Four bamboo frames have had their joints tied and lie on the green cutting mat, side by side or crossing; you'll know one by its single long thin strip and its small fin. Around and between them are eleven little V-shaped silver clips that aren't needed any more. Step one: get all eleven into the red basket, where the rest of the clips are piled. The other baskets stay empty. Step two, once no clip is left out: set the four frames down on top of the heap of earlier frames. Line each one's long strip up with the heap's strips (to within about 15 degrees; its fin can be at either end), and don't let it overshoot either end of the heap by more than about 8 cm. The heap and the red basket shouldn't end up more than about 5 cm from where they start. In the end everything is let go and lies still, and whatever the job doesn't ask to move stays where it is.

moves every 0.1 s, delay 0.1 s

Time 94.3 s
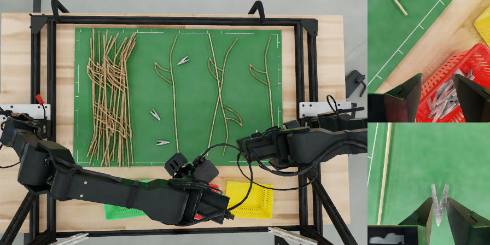C588 R568665242502600502406503467013 L516656216530595492562474426031

L511510594509504500500
L504510600510504500500
L497509601509504501500
L489511599509504502500
L483509594509504503500
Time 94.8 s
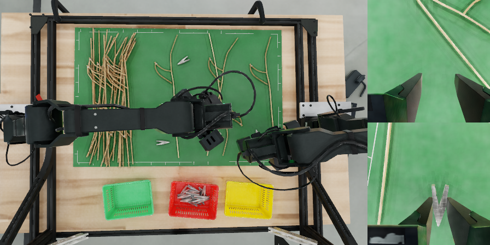C588 R568665242502600502406503467013 L516661265528596503557486419031

L477509587508504503500
L475508578507504503500
L473508566506503503500
L476505552505503503500
L480505538503502502500
